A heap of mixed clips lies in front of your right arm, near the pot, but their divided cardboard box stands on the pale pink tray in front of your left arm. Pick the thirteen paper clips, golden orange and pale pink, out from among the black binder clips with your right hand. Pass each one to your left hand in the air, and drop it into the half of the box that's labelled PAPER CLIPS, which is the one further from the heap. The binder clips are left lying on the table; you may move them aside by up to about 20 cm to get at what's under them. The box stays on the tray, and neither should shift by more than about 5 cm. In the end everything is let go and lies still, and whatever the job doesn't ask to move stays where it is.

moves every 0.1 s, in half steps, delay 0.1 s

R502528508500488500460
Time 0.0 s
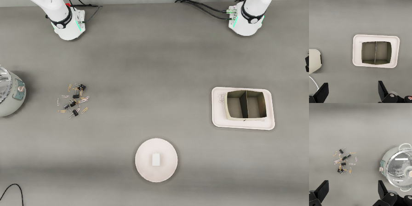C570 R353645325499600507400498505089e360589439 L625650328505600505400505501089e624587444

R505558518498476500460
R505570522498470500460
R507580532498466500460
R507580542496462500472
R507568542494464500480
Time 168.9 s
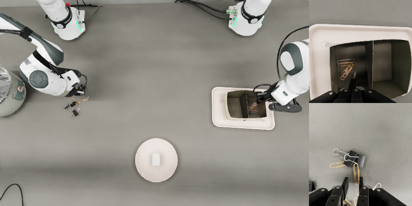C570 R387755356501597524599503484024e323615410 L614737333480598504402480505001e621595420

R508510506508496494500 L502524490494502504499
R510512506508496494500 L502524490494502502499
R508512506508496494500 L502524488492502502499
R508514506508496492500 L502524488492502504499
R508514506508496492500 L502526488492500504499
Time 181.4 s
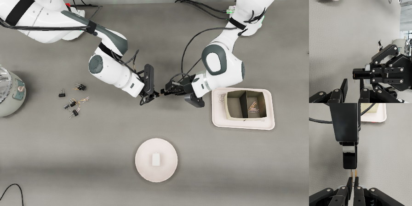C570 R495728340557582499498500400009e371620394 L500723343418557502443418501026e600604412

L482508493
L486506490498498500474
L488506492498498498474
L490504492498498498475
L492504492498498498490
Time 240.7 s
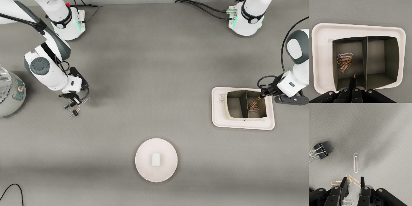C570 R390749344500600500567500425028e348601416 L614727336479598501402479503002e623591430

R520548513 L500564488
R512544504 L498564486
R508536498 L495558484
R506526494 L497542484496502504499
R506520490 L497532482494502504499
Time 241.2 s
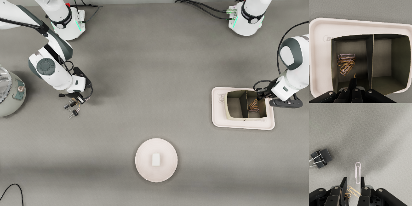C570 R392755347500600501568500426028e347603412 L615736337481598503402481502002e621593425

R506516490 L499526480494502504499
R506516488 L497524480494502504499
R506516488 L497520482494502504499
R508516488 L497520482496502504499
R508516488 L497522482496500504499
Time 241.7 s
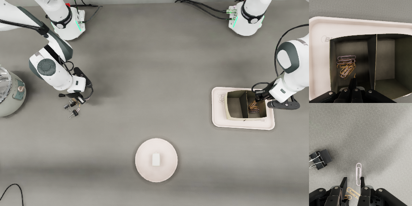C570 R392757348500600501568500426028e347604411 L615740337481598503402481503002e621595421

R508516488 L499520482496500504499
R508516488 L499518482494502504499
R506516488 L499516482494502504499
R506516488 L497512484494502504499
R506514486 L497510484494502504499
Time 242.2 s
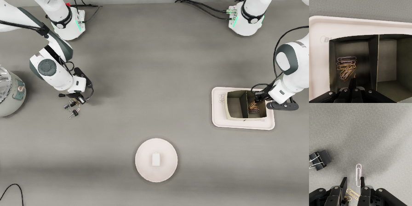C570 R392757348500600501568500426028e347604411 L615743336481598503402480503002e621596419

R508512486 L497508484496502504499
R508512486 L499506484
R508512488 L499506484
R506512490 L500506486
R506508494 L500508488
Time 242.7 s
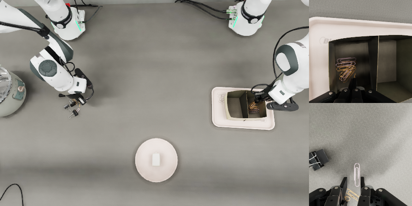C570 R392758347500600500567500426028e348605410 L614743336480598502402480503002e621596419

R502504496 L500506492
L500504494
hold
R498502504
R498502504
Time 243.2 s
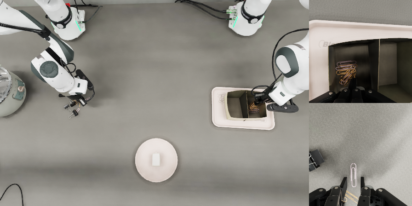C570 R393759346500600500566500425028e348606409 L614744334479598501402479504002e620597417

R498502504
R498502504
R498502504
R498502504
R498502504
R498502504
R498502504
R498502504500500500482 L498498502498500500524
R498502504500500500482 L498498502498498500524
R498502504500500500482 L500498504500500500524
R498504506 L500498506500500500512
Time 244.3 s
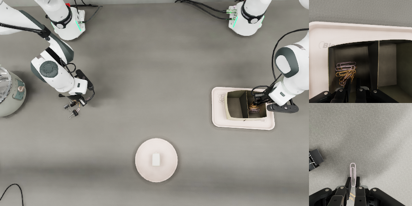C570 R393759345500600499566499425011e348606409 L614744334479598501402479504020e620597417

R498502506 L500498506
R498502506 L500498506
R498502506 L500498506
R498502506 L500498506
R498502506 L500496504
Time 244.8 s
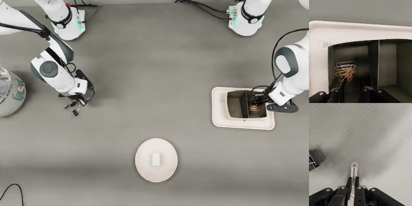C570 R393759345500600499566499425010e348606409 L614744334479598501402479504026e620597417

R498502506 L500496502
R498502506 L500496500
R498498506502500500490 L500482500
R498492506502500500491 L500470500
R498474506502500500491 L500444502
R498458506502500500492 L502426506
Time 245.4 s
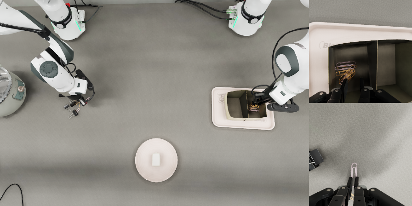C570 R393759345500600499566499425008e348606409 L614743334479598500402479504026e621596418

R498434506502500500492 L502410512
R498412506502500502492 L506404514506498498500
R494420506 L507430516506496496500
R488436510498496506492 L509460516506496496500
R488456514498496506492 L508486514508496496500
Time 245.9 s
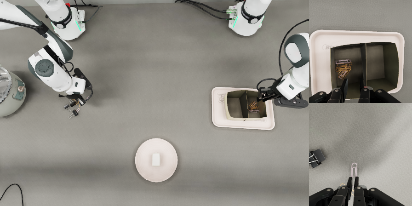C570 R394752344502600500565499424008e347603412 L613727333477597498403477506026e623591428

R491468518 L508502514508498496500
R493472516 L510506510508498496500
R494472512 L510506508508498496500
R494474508 L508504504506498496500
R492478504 L504502498
